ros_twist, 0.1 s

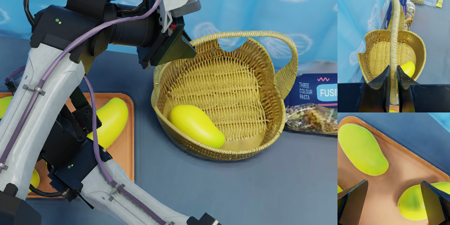R 353 225 85, 65 43 -63, 62 -78 11, 86. L 448 0 254, 23 -87 -44, -94 -31 12, 9. Camera 58 -21 1047, 33 5 -94, 14 -99 0

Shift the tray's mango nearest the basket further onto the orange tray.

right_twist: {linear: {x: 0.014, y: -0.075, z: -0.017}, angular: {x: 0.05, y: 0.14, z: -0.69}}
right_gripper: {position: 0.087}
left_twist: {linear: {x: 0.000, y: 0.000, z: 0.000}, angular: {x: 0.00, y: 0.00, z: 0.00}}
left_gripper: {position: 0.000}
